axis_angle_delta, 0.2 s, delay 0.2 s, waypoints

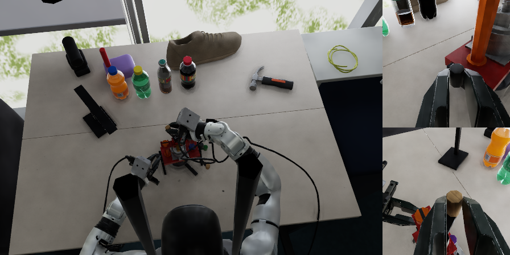R 390 51 205, 36 83 -44, 92 -39 1, 14. L 347 108 79, 80 -54 -25, -56 -83 -2, 13. Camera -27 12 1047, 44 -3 -90, -8 -100 -1

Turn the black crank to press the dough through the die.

right position: 0.7 -1.9 -0.2; rotation: -0.79 -0.25 -0.56 1.9; gripper: 0.0
left position: 0.0 0.0 0.0; rotation: 0.12 0.20 -0.97 0.3; gripper: 0.0
